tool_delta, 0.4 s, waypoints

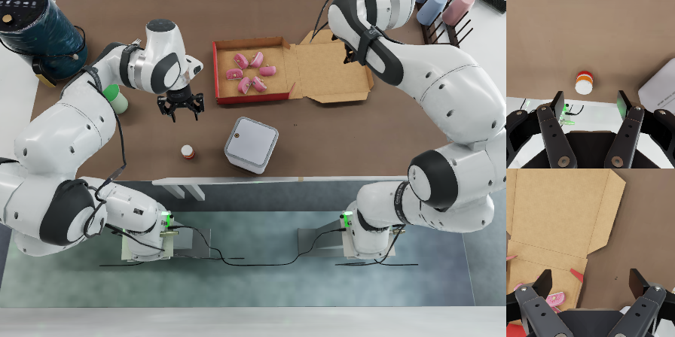R 271 861 626, -1 100 0, 34 0 -94, 87. L -226 980 451, -1 96 -27, 100 4 9, 71. Camera 1131, 0 96 27, 100 0 0

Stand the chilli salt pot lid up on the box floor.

R500500500500500500501 L462482541496501503501
